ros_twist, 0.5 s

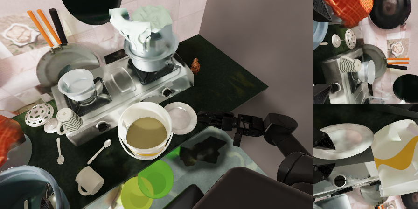R 362 -349 102, 78 56 -29, 41 -10 91, 28. L 374 329 329, 93 -26 -25, -28 -96 -4, 108. Camera 163 46 819, 45 -30 -84, -56 -83 0

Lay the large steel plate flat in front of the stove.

right_twist: {linear: {x: -0.046, y: -0.029, z: -0.050}, angular: {x: -0.36, y: -0.18, z: 0.23}}
right_gripper: {position: 0.026}
left_twist: {linear: {x: 0.000, y: 0.000, z: 0.000}, angular: {x: 0.00, y: 0.00, z: 0.00}}
left_gripper: {position: 0.108}
